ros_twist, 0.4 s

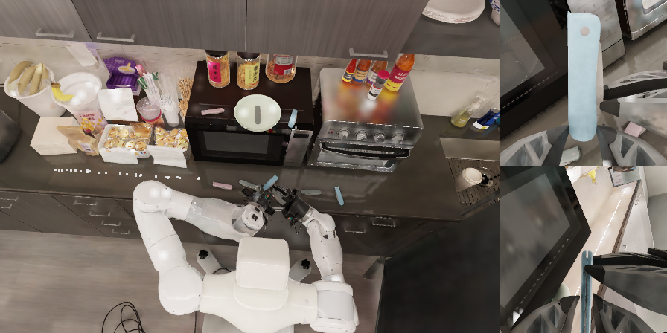R 435 -33 153, 44 83 35, -87 30 38, 9. L 431 -3 146, 82 -22 -53, -44 -83 -34, 20. Camera -84 34 1216, 50 3 -87, 10 -100 2

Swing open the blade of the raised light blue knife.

right_twist: {linear: {x: -0.001, y: -0.003, z: -0.001}, angular: {x: 0.00, y: 0.00, z: -0.02}}
right_gripper: {position: 0.019}
left_twist: {linear: {x: 0.000, y: 0.000, z: 0.000}, angular: {x: 0.00, y: 0.00, z: 0.00}}
left_gripper: {position: 0.000}
